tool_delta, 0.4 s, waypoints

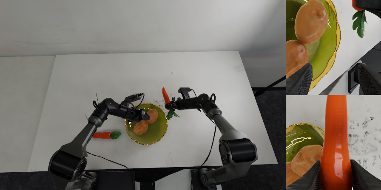R 156 833 299, -60 78 18, 79 54 30, 35. L 3 777 211, 72 69 -4, 69 -72 -6, 59. Camera 941, 0 91 40, 100 0 0

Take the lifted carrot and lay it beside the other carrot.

R517378501546510542465 L581516443457528479499
